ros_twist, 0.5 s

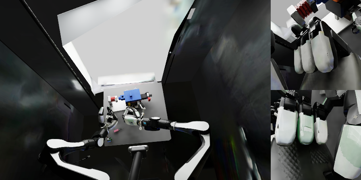R 439 55 80, 44 9 -89, 15 -99 -2, 16, tips 47 89 68, 52 50 74, 23 78 2, 36 76 -13, 48 75 -28. L 435 222 154, 89 46 2, 35 -65 -67, 32, tips 30 -105 65, 35 -51 71, 9 -85 -1, 27 -83 -16, 40 -82 -29. Camera 74 8 1189, 43 0 -90, -4 -100 -2

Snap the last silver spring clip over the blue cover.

right_twist: {linear: {x: 0.003, y: 0.003, z: 0.009}, angular: {x: -0.02, y: 0.21, z: -0.01}}
right_gripper: {position: 0.000}
right_thumb: {thumb_x: 0.000, thumb_y: 0.000, thumb_z: 0.000}
right_index: {index_x: 0.000, index_y: 0.000, index_z: 0.000}
right_middle: {middle_x: 0.000, middle_y: 0.000, middle_z: 0.000}
right_ring: {ring_x: 0.000, ring_y: 0.000, ring_z: 0.000}
right_little: {little_x: 0.000, little_y: 0.000, little_z: 0.000}
left_twist: {linear: {x: 0.000, y: 0.000, z: 0.000}, angular: {x: 0.00, y: 0.00, z: 0.00}}
left_gripper: {position: 0.038}
left_thumb: {thumb_x: 0.000, thumb_y: 0.000, thumb_z: 0.000}
left_index: {index_x: 0.000, index_y: 0.000, index_z: 0.000}
left_middle: {middle_x: 0.000, middle_y: 0.000, middle_z: 0.000}
left_ring: {ring_x: 0.000, ring_y: 0.000, ring_z: 0.000}
left_little: {little_x: 0.000, little_y: 0.000, little_z: 0.000}
